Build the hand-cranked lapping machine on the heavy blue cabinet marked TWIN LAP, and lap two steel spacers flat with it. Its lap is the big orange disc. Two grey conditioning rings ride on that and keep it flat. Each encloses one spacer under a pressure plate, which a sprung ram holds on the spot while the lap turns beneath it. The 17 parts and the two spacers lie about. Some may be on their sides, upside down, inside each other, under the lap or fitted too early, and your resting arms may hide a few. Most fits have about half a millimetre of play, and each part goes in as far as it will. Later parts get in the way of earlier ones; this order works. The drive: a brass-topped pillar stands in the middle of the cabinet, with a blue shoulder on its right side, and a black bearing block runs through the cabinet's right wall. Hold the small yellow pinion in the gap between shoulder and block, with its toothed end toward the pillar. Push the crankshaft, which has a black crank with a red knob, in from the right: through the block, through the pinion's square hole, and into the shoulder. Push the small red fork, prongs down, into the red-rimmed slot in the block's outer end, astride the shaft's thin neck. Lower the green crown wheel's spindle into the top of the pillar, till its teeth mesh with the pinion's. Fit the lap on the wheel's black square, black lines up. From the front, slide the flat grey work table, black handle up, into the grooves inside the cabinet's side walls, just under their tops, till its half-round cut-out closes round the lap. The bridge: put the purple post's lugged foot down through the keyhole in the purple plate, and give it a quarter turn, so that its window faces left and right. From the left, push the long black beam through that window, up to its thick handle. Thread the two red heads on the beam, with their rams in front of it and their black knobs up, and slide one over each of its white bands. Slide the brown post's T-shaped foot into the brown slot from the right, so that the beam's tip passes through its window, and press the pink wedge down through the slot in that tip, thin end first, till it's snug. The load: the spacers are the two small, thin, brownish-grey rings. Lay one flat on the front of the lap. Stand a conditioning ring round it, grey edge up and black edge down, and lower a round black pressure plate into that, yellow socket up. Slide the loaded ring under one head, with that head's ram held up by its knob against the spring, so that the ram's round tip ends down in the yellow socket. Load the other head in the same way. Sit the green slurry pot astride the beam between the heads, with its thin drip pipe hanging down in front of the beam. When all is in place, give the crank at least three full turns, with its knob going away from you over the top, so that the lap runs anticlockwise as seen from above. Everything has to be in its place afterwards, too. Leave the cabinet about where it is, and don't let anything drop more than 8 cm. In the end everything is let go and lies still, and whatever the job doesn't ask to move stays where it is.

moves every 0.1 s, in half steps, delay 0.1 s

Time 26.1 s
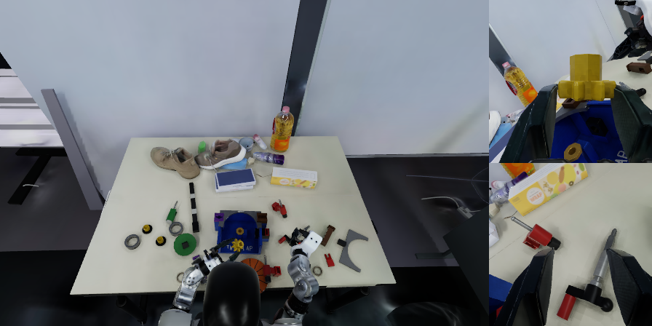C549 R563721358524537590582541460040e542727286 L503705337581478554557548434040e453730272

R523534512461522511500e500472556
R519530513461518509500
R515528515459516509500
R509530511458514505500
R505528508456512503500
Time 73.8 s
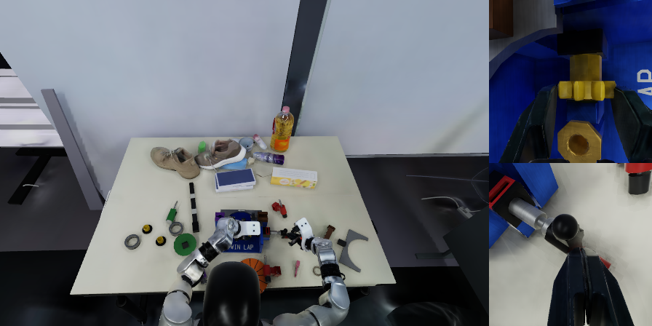C549 R552739363442559556578521559000e572698294 L515738364552581528499534406040e465708317

R484498499 L500504506
R486498499 L500500506
R488498499 L500492504496500500490
R488498501 L500490500504498500490
R488498501 L502492496510498499490
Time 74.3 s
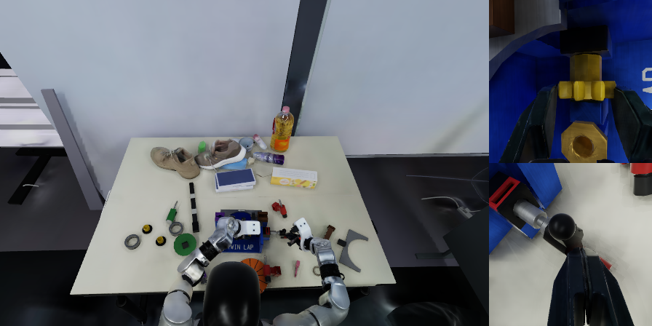C549 R551739363442559556578521559000e572698293 L515738365551581528498534406040e465708317

R484498501 L502496496514500499490
R480498499 L500500498512500499490
R476498500 L500502500500502500490
R472498498498496504500 L500502502490500501490
R468496498498496506500 L500504500484500501490
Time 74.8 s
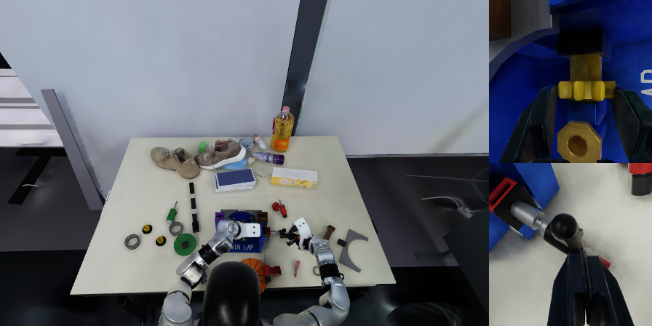C549 R550740363444560557580520557000e572698293 L515738364552579533499539408040e464709316

R464496499500494506500 L500504498484500499490
R478498500 L502500498492500497490
R482498499 L502500498500500498490
R482496499
R484496499
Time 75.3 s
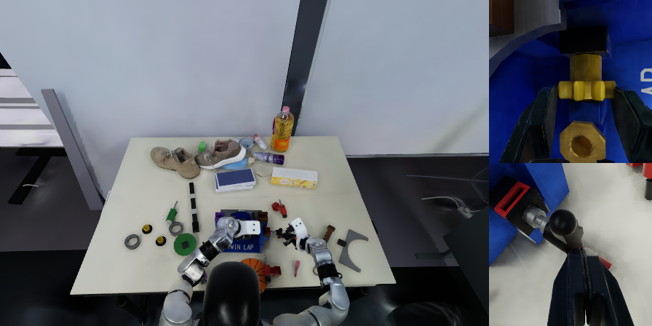C549 R547739363443560556579520558000e572699293 L515739364552581528499533406040e466707317

R488498499
R492498501
R492498501
R492498501
R492498501
R492498501
R492498501
R494498500
